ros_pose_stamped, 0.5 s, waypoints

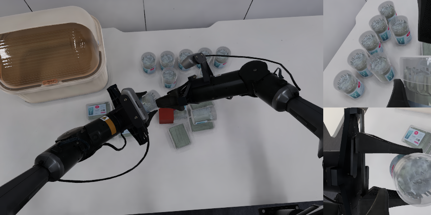R 335 -8 229, 6 87 -48, 53 -44 -72, 71. L 334 45 203, 55 -68 -49, -83 -43 -35, 49. Camera 85 28 845, 34 -3 -94, -9 -100 0
right_pose: {position: {x: 0.3345, y: -0.0081, z: 0.2293}, orientation: {x: -0.831, y: -0.225, z: -0.166, w: 0.480}}
right_gripper: {position: 0.0715}
left_pose: {position: {x: 0.3340, y: 0.0449, z: 0.2032}, orientation: {x: 0.687, y: -0.521, z: 0.492, w: 0.118}}
left_gripper: {position: 0.0493}

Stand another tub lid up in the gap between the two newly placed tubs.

right_pose: {position: {x: 0.3364, y: 0.0436, z: 0.1994}, orientation: {x: -0.830, y: -0.225, z: -0.163, w: 0.483}}
left_gripper: {position: 0.0438}
